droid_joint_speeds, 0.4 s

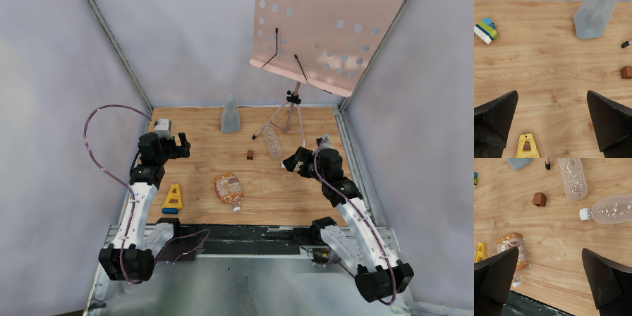R joints 15 45 43 -29 -7 31, 250 -199 212, 79 34 -52, 4 -86 -50, 84. L joints -1 54 52 -22 7 -3, 321 280 254, 90 -13 -42, -10 -99 9, 90. Camera -146 8 964, 49 3 -87, 1 -100 -3

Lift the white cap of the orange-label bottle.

[1.24, 0.46, 0.23, -0.34, 0.67, 0.40, 0.21, 0.17, -0.11, 0.06, -0.32, 0.48, 0.84, 0.01]
